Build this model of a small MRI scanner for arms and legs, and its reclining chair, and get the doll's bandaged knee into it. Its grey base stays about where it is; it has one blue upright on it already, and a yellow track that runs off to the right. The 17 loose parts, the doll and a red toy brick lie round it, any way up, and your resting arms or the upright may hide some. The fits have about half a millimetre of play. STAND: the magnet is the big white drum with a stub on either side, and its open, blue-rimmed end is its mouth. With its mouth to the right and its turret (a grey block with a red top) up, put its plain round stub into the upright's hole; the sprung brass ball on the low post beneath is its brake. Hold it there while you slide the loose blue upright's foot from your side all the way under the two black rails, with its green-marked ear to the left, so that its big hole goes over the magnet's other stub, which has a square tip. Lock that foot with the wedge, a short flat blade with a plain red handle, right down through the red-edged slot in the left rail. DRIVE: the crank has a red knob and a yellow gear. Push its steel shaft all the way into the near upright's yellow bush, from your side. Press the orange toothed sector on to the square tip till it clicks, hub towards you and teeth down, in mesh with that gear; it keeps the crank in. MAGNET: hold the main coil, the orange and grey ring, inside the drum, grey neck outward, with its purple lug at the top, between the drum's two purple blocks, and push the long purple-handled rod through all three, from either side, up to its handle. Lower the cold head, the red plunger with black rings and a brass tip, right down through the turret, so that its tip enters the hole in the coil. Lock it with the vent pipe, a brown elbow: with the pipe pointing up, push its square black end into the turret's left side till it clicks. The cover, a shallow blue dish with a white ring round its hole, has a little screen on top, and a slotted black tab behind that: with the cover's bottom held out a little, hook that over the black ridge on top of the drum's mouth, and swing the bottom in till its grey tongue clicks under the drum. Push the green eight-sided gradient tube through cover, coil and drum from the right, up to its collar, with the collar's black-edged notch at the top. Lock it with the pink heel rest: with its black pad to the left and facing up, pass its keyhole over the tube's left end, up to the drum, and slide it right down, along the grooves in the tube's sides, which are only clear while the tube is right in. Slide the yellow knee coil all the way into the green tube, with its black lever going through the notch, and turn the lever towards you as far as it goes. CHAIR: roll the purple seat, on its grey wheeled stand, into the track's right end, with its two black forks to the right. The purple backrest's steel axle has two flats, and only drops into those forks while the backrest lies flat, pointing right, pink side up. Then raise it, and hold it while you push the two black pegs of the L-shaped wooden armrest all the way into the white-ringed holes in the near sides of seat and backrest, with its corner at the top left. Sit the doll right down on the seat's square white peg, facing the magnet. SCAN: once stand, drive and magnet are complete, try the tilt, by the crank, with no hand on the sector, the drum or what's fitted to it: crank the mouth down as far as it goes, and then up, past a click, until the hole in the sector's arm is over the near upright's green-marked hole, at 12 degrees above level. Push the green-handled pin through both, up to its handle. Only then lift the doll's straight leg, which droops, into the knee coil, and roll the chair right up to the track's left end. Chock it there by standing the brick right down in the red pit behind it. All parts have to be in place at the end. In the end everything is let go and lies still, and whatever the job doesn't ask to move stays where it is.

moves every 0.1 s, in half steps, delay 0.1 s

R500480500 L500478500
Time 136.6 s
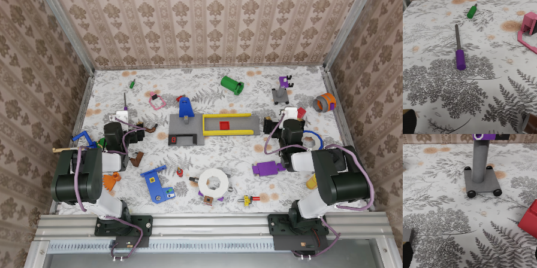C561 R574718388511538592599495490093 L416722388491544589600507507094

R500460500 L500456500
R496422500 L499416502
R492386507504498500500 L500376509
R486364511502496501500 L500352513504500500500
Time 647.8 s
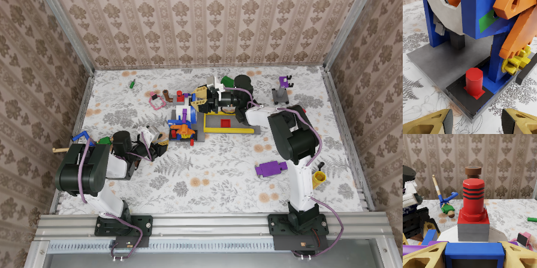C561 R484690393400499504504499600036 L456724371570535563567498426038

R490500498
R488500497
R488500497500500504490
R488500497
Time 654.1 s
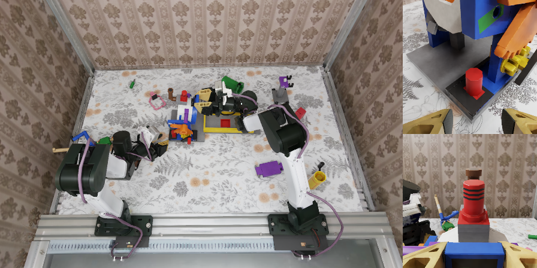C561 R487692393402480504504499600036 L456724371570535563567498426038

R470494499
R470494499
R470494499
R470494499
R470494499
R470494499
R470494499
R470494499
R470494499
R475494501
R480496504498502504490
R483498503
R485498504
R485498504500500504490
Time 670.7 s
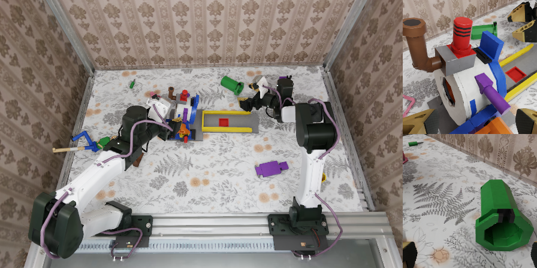C561 R539722424425528560563502577087 L469686374551541575582504442059

R511520519500506491500 L500484500512444497500
R506514516501504494500 L495494497517442492500
R504512515 L490514498520446492500
R504510515 L486538496519450489500
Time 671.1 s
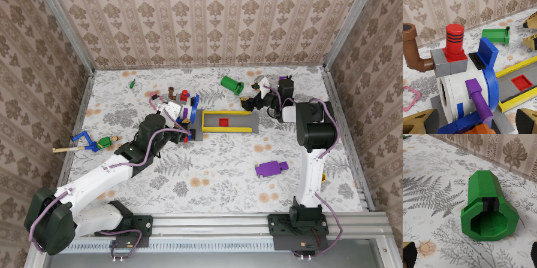C561 R541723426428530563566501575087 L475686371537538585590507458059

R502510510 L483544499517456488500
R502510505 L485534499519462487500
R500506500 L488520501520468485500
L491518500519472483500
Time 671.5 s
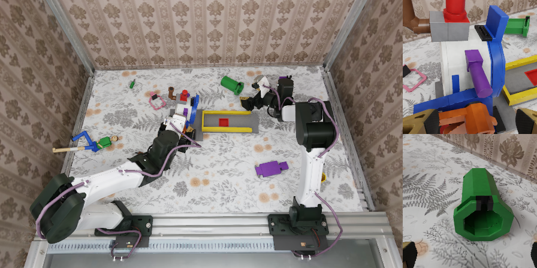C561 R542725427429531564567499575087 L475697369523536591596510472059

L492518498518476484500
L491520496516478485500
L492520494516480485500
L494518495516482485500
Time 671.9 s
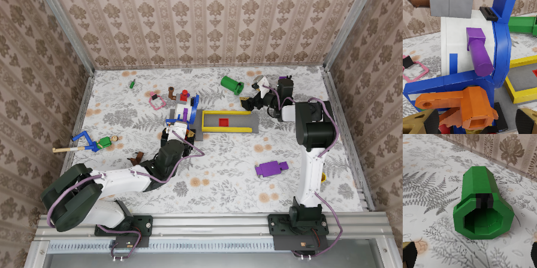C561 R542725427429531564567499575087 L475704368517531594598508480059

L494520495513484486500
L492518494513484486500
L492516494512484488500
L493516492512486488500
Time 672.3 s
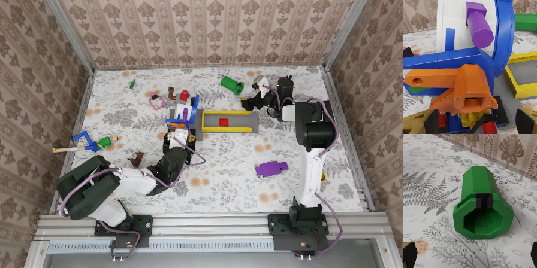C561 R542725427429531564567499575087 L475711367513527595599507484059

L493524492512486488500
L492532489510486487500
L493520492510486489500
L493512492510488487500
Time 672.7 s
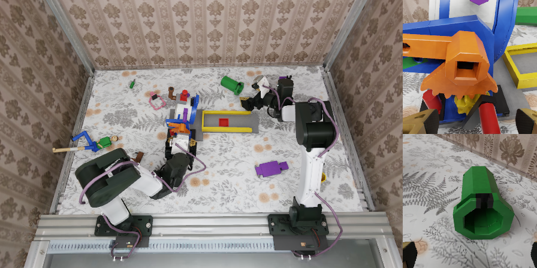C561 R542725427429531564567499575087 L475718366511526596599506487059

L492508494510488487500
L490512493509488491500
L489514490508488493500
L489510490508490493500
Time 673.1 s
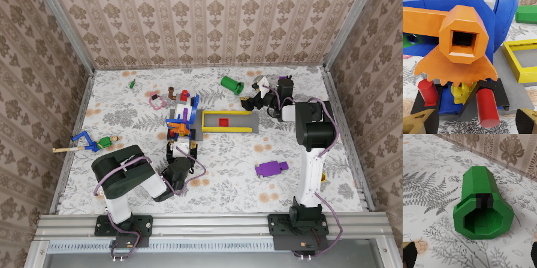C561 R542725427429531564567499575087 L476721365509523597599504489059

L489512490506490492500
L488508492505490494500
L490506493505492494500
L490510493504492495500
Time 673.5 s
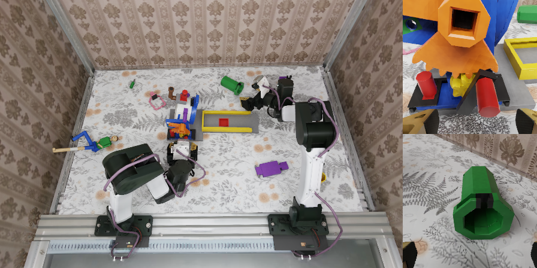C561 R542725427429531564567499575087 L476723365509521597600502491059

L489514490504492495500
L489512490504492497500
L491506491504492497500
L490500493504492497500
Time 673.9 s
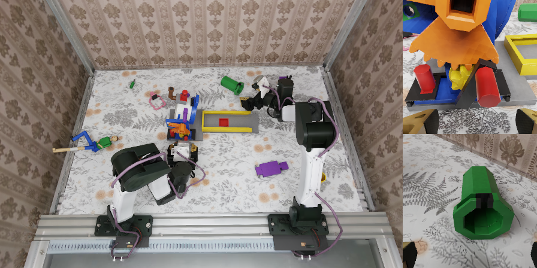C561 R542725427429531564567499575087 L476726364508521598600502491059

L489498495504492497500
L489500495501494498500
L490502493501494498500
L490502493501494498500
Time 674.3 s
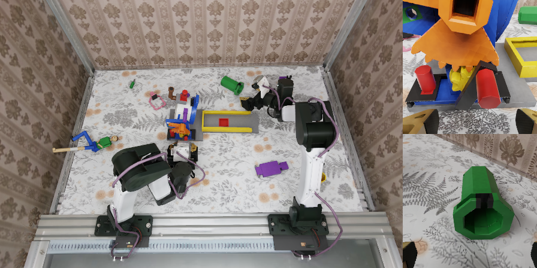C561 R542725427429531564567499575087 L476725364508520598600501492059

L490502493
L493504497
L494502499
hold
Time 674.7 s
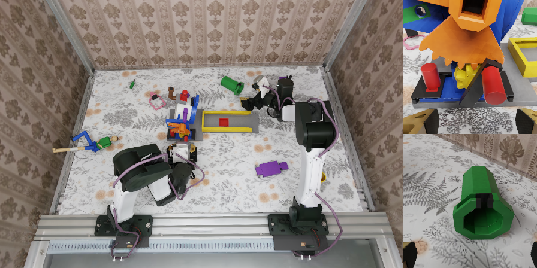C561 R542725427429531564567499575087 L475725364506519598600500494059

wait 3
L500502509
L499504517500498500500
L500504524
L504504529
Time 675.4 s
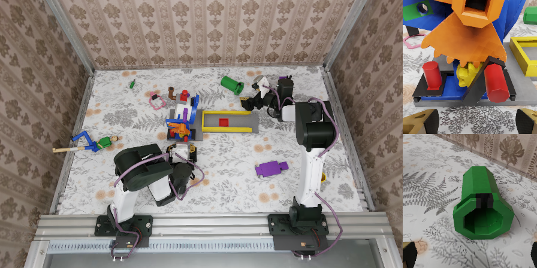C561 R542725427429531564567499575087 L474726364505519598600501495059

L508500535
L514500535
L517500535503506499500
L519500535503506499500
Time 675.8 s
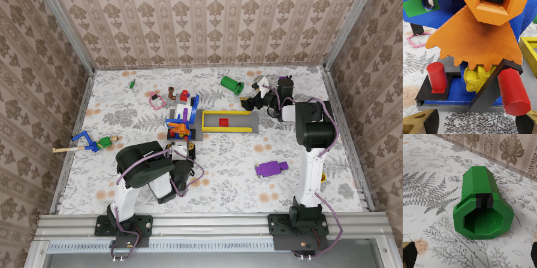C561 R542725427429531564567499575087 L473727367502519598600500498059

L519500535503506499500
L519498535503506499500
L518496533503508499500
L517498530502508501500
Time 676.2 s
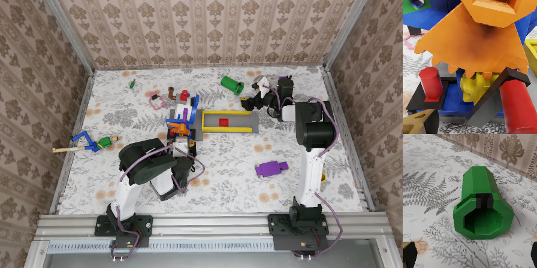C561 R542725427429531564567499575087 L473728371501519598600499499059

L516496527502508501500
L517496526502506501500
L517496526502506501500
L515498525502506501500
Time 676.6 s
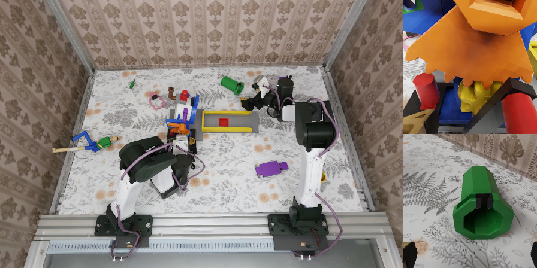C561 R542725427429531564567499575087 L474728373502519598600499498059

L513500524502506501500
L513500524500506500500
L513496524502506501500
L515494525502506501500
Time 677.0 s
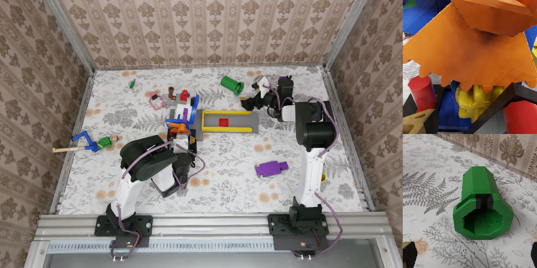C561 R542725427429531564567499575087 L474729375502519598600499498059

L512496521502506501500
L514498518501506503500
L513500515499506502500
L513498515499506502500
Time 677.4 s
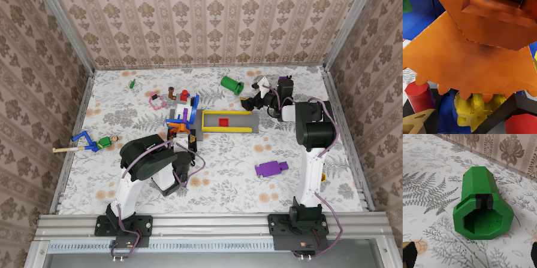C561 R542725427429531564567499575087 L474728376502518598600499498059

L513498515499506502500
L511498514501506503500
L510500511
L506502505
L504504502
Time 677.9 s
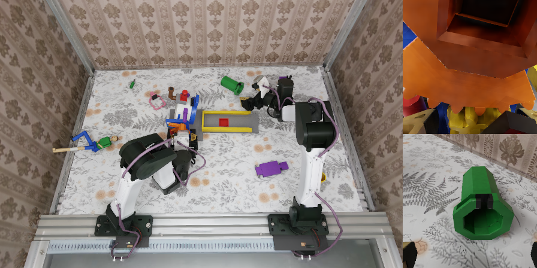C561 R542725427429531564567499575087 L475728377504518598600499496059

L500504500
L497504501
L497504501
hold
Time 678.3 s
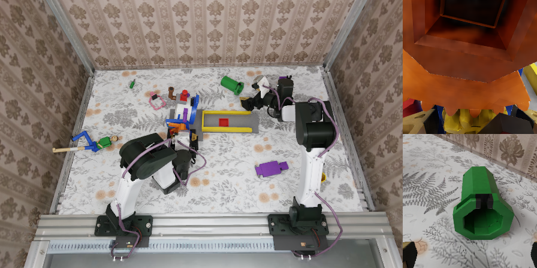C561 R542725427429531564567499575087 L475728378505518598600500495059

hold
hold
hold
hold
L500500500499500497460
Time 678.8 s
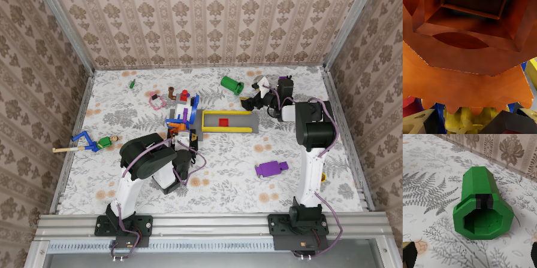C561 R542725427429531564567499575087 L475728378505518598600500495059

L500500500501500498460
L503500499499500497460
L503498499501500498460
L501500498501500498460
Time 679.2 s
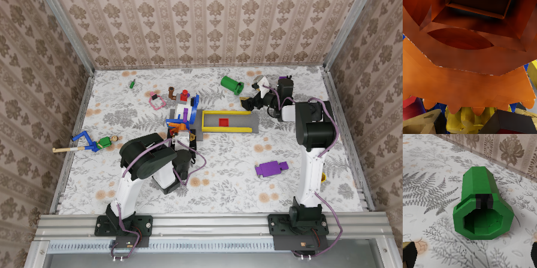C561 R542725427429531564567499575087 L475728378504518598600500496048

L500500500
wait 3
L509500495
L515500492
L518500491
L520500490
L520500485
L522500482
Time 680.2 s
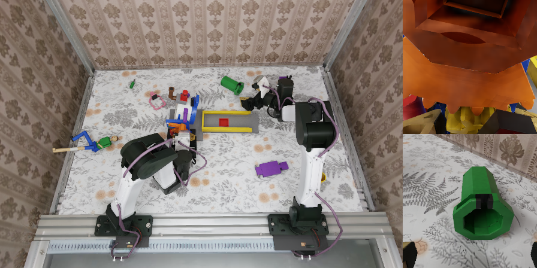C561 R542725427429531564567499575087 L475728377503518598600500497048

L525500476498504499490
L524500472
L524500467
L523500465
